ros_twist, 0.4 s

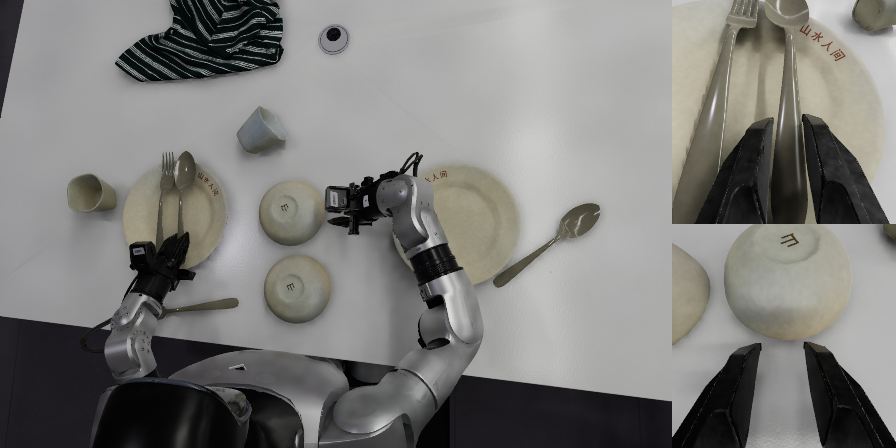R 293 -44 35, -2 76 -65, 100 1 -2, 26. L 245 227 34, 84 -9 -54, 2 -98 19, 16. Camera 145 -202 850, 15 18 -97, 4 -98 -18

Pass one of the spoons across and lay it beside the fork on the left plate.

right_twist: {linear: {x: 0.001, y: 0.000, z: 0.000}, angular: {x: 0.00, y: 0.00, z: 0.00}}
right_gripper: {position: 0.026}
left_twist: {linear: {x: -0.001, y: 0.000, z: -0.002}, angular: {x: 0.00, y: -0.01, z: 0.01}}
left_gripper: {position: 0.000}
